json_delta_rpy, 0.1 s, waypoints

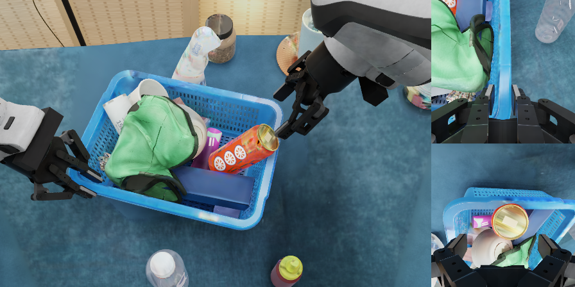R 574 -88 175, -17 52 -84, -97 6 23, 85. L 469 246 111, -15 -57 -81, -97 25 0, 21. Camera 206 21 784, 46 0 -89, 1 -100 0

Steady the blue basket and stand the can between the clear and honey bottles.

{"right": {"position": {"x": -18.5, "y": 13.3, "z": -31.6}, "rotation": {"roll": 0.2, "pitch": -1.4, "yaw": -1.6}, "grip": 0.99}, "left": {"position": {"x": -0.1, "y": 0.1, "z": 0.2}, "rotation": {"roll": 0.2, "pitch": -0.3, "yaw": 0.0}, "grip": 0.00}}
